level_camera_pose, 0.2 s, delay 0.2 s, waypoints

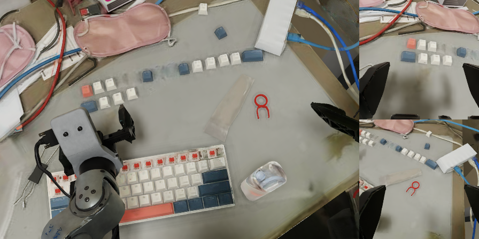R 212 527 202, -56 59 58, 74 5 67, 82. L -128 641 191, -15 53 84, 94 -20 29, 82. Camera 715, 0 96 29, 100 0 0
R553632300444559558574505567082 L468660298485553584594480529082

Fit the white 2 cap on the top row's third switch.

L469657302479563574596501527082
